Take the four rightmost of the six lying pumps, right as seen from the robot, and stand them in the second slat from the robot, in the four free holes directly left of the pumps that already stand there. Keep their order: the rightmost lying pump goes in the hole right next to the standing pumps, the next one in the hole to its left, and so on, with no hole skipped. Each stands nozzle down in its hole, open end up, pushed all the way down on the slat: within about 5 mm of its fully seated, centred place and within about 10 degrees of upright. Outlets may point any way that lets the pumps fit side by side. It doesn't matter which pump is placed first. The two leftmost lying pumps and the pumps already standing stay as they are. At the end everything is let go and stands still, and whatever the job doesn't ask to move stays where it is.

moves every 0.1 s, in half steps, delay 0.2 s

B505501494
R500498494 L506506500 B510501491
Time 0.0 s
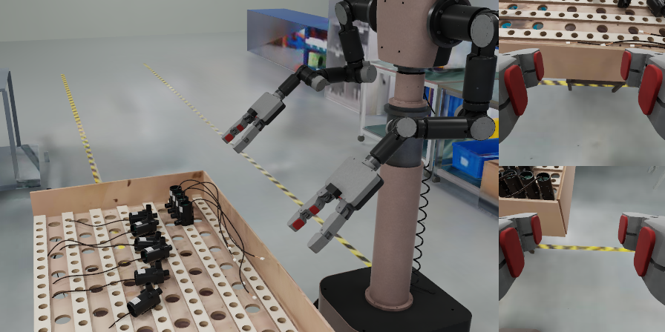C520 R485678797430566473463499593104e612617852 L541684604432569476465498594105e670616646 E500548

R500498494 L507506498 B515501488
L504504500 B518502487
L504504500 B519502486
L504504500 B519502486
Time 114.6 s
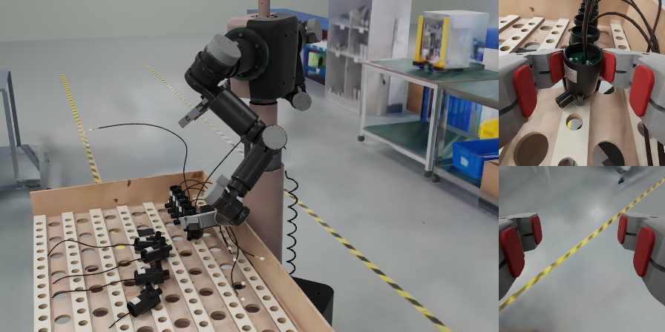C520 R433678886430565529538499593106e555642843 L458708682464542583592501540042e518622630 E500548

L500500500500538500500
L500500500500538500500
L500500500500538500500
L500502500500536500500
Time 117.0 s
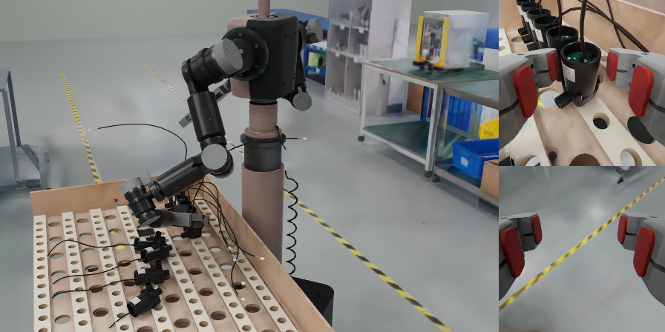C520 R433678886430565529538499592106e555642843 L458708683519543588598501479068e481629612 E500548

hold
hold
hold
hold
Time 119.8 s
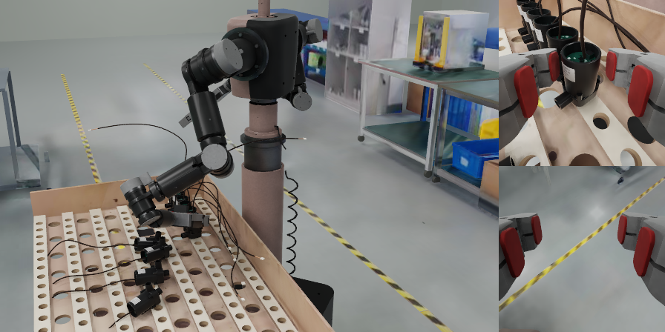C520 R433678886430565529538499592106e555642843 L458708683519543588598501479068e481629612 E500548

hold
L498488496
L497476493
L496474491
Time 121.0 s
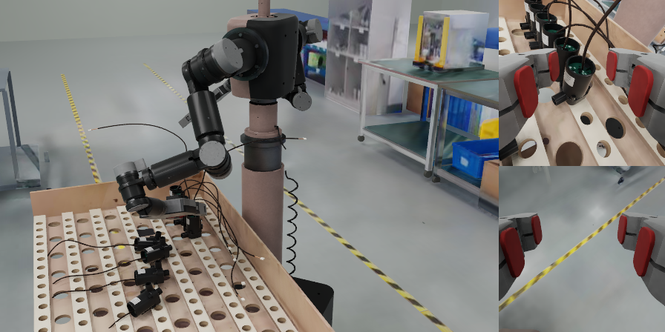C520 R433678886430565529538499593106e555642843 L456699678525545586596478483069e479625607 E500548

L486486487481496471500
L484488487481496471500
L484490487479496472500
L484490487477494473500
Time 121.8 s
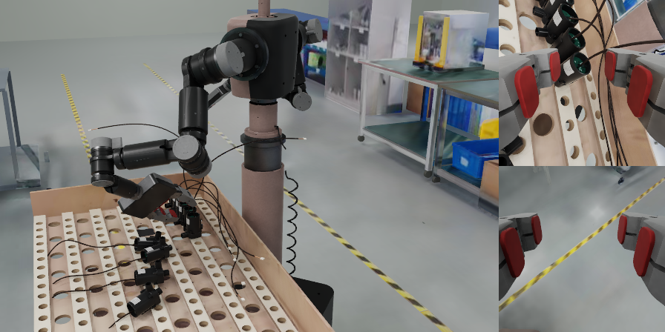C520 R433678886430565529538499593106e555642843 L449694673541554573577436504067e463620603 E500548

L481496486472494480500
L481496486470492480500
L482498488471490482500
L482498488471490484500
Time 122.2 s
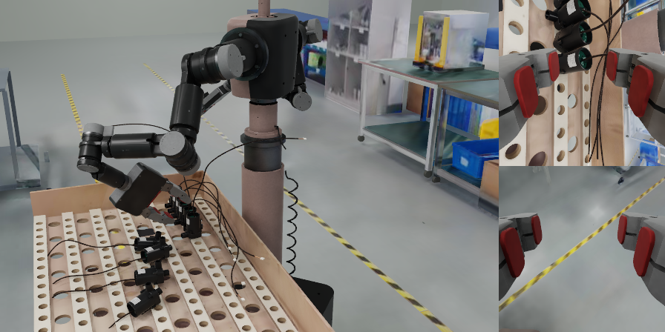C520 R433678886430565529538499593106e555642843 L445693671547561564564427523068e455618603 E500548

L479498487470490485500
L479498487468490487500
L480500489469488489500
L482500488469486489500
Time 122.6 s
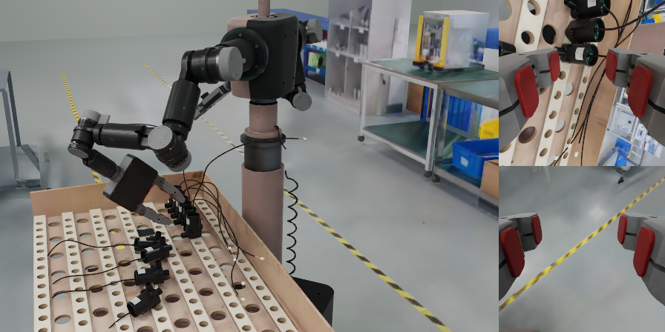C520 R433678886430565529538499593106e555642843 L442693668550568553552427545067e447614603 E500548

L482500488468484492500
L480500489469484494500
L482502488470482496500
L482502488470480496500e485498511
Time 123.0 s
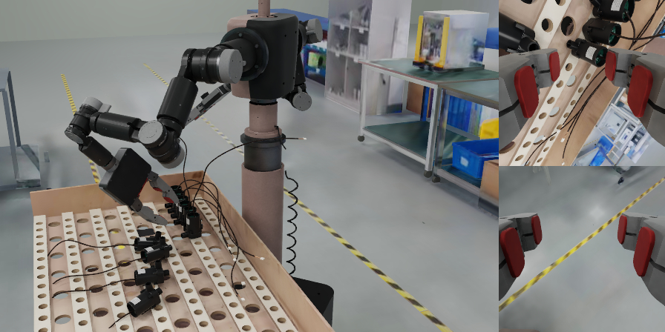C520 R433678886430565529538499593106e555642843 L438693666550576542540437567068e442611604 E500548

L482502488472480497500e487500510
L480502493473478498500
L482504488473476498500
L482504488474476500500
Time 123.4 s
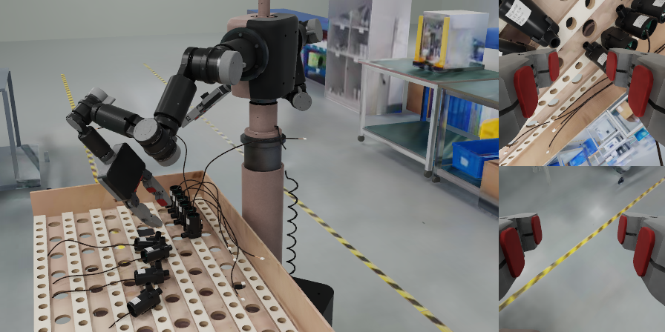C520 R433678886430565529538499593106e555642843 L433693662547583531526453585067e439610605 E500548

L483504490474476500500
L483504490477476501500
L480504489477472503500
L482506488477470503500
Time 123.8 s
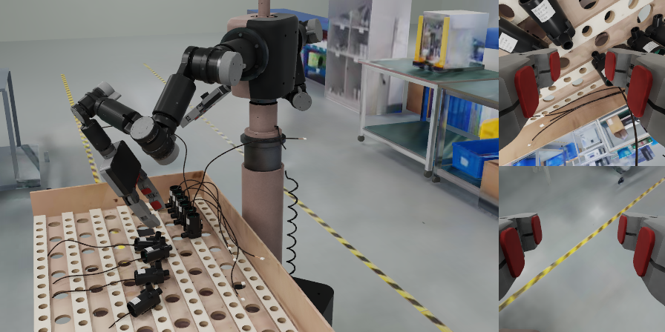C520 R433678886430565529538499593106e555642843 L430694661542588523508471595067e437609606 E500548

L482506488479472502500
L482506488482472503500
L483508490485470504500
L483508490486472504500
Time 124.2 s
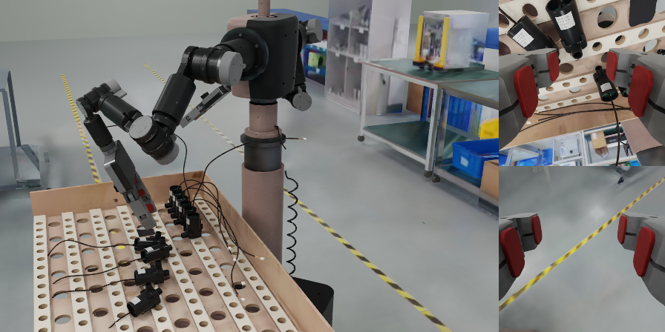C520 R433678886430565529538499593106e555642843 L425695658536592517487486598069e437609606 E500548

L488504492490482502500
L489504494493486503500
L488506492493484503500
L490506491494484502500
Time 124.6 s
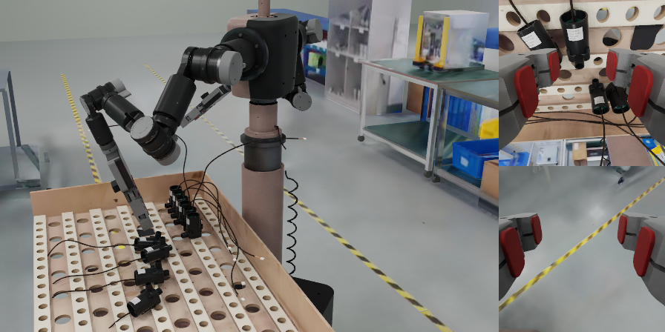C520 R433678886430565529538499593106e555642843 L422697657530594515470495595067e437609606 E500548

L491504493494486502500
L494504496496490502500
L495504498e503510507
L494506496e501510508
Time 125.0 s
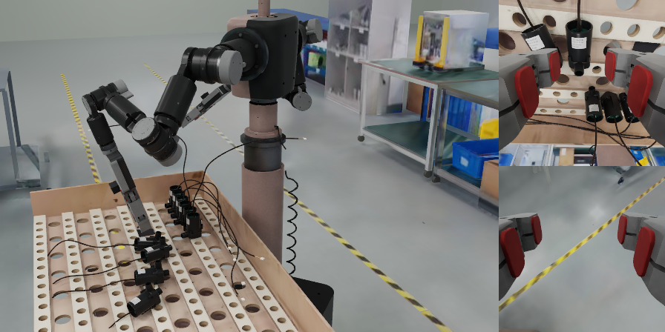C520 R433678886430565529538499593106e555642843 L420698655527595514460498592067e439610605 E500548

L493506499
L495504498
L495504498
L497504497
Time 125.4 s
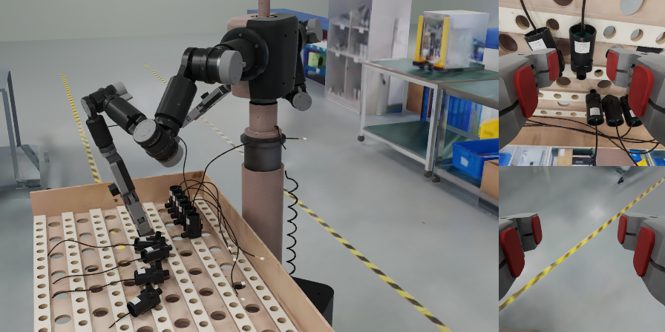C520 R433678886430565529538499593106e555642843 L419699654527595513459499591068e439611606 E500548

L497504497
L497504497
L497502497
L497502497
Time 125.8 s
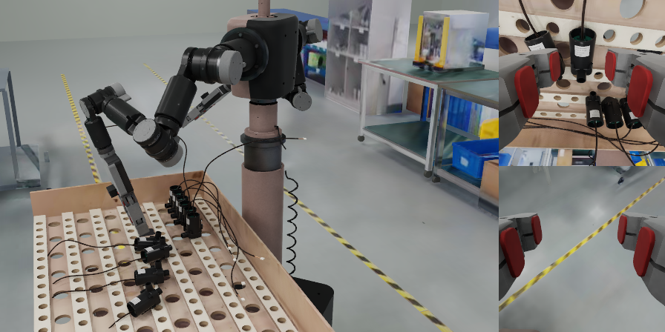C520 R433678886430565529538499593106e555642843 L418700653527595513459499591067e439611606 E500548

L497502499
L497502499
L497502497
L497504497
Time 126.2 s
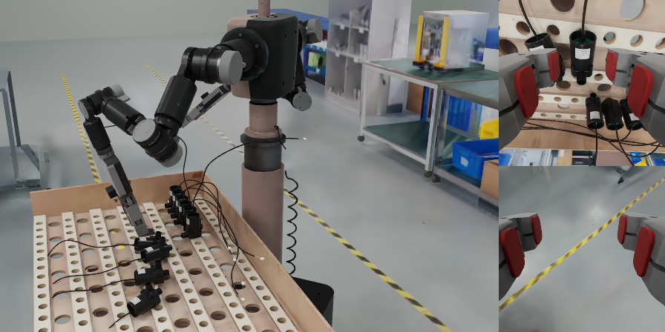C520 R433678886430565529538499593106e555642843 L417700653527595513459499591068e439611606 E500548

L496504500
L497502499
L497502497
L497502497
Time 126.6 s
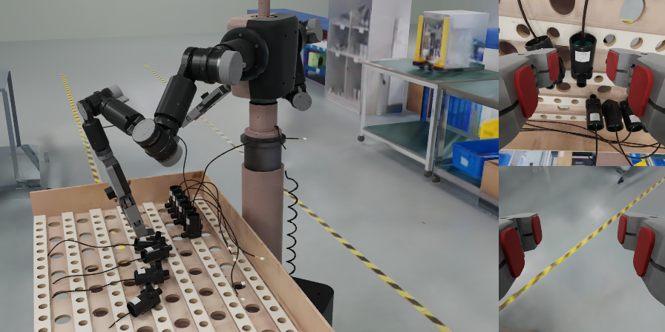C520 R433678886430565529538499593106e555642843 L416701652527595513459499591067e438611606 E500548

hold
hold
hold
hold
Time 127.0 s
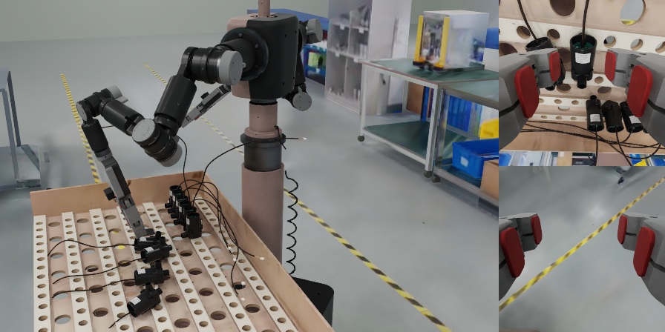C520 R433678886430565529538499593106e555642843 L416701652527595513459499591067e438611606 E500548

hold
hold
hold
hold
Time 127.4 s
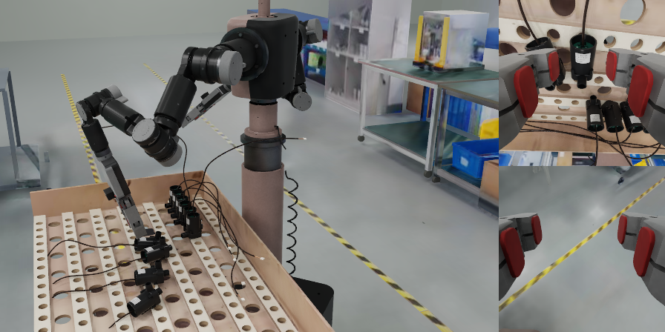C520 R433678886430565529538499593106e555642843 L416701652527595513459499591069e438611606 E500548

hold
hold
hold
hold
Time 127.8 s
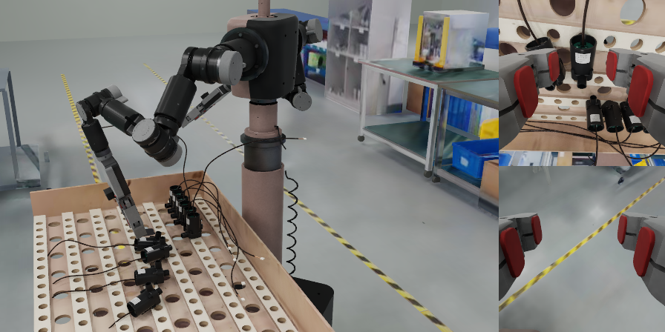C520 R433678886430565529538499593106e555642843 L416701652527595513459499591067e438611606 E500548

hold
hold
hold
hold
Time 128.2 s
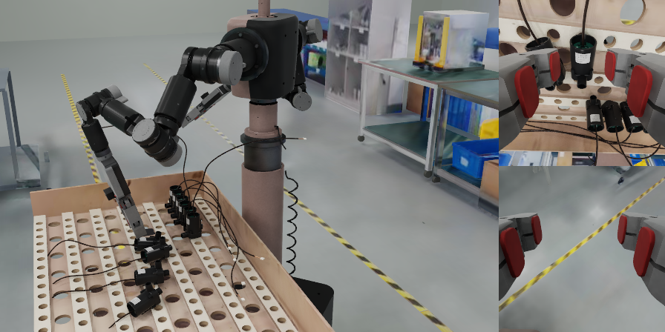C520 R433678886430565529538499593106e555642843 L416701652527595513459499591067e438611606 E500548

hold
hold
hold
hold
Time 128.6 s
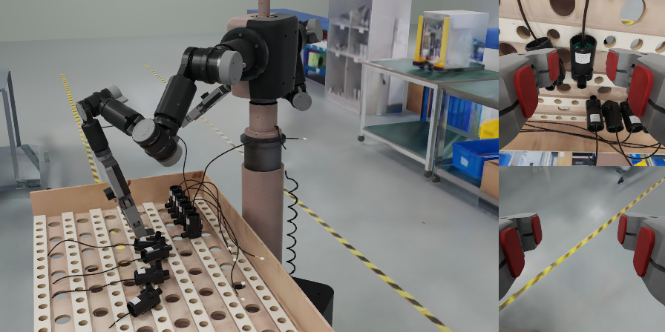C520 R433678886430565529538499593106e555642843 L416701652527595513459499591069e438611606 E500548

hold
hold
hold
hold
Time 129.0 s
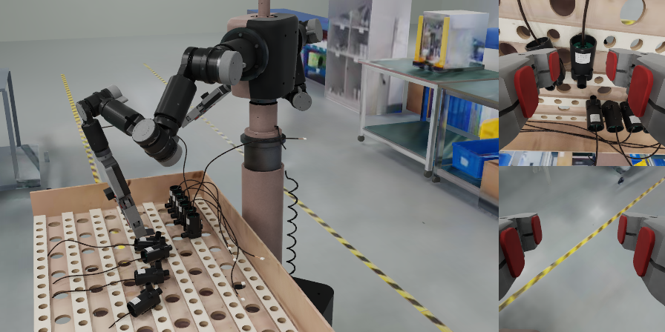C520 R433678886430565529538499593106e555642843 L416701652527595513459499591067e438611606 E500548

hold
hold
hold
hold
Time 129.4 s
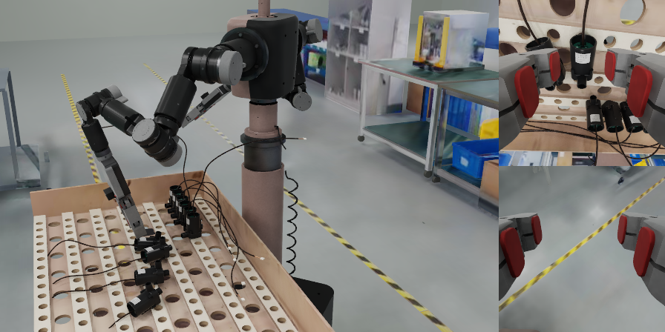C520 R433678886430565529538499593106e555642843 L416701652527595513459499591067e438611606 E500548

hold
hold
hold
hold
